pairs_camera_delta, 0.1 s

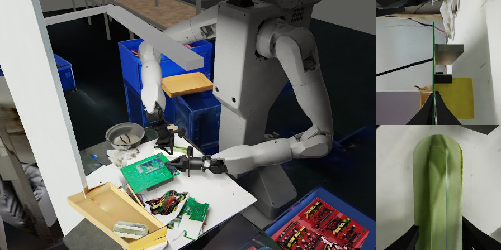R -82 125 1481, 34 81 49, -17 56 -81, 38. L -82 172 1356, -100 -1 6, 2 83 56, 2. Camera 964, 0 -83 -56

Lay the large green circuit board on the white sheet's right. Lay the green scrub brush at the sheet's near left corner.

R: position x=+0 y=+0 z=+0 grip=-38 | L: position x=+0 y=-3 z=-1 rotation rx=+0.0 ry=-0.3 rz=+0.2 grip=-2
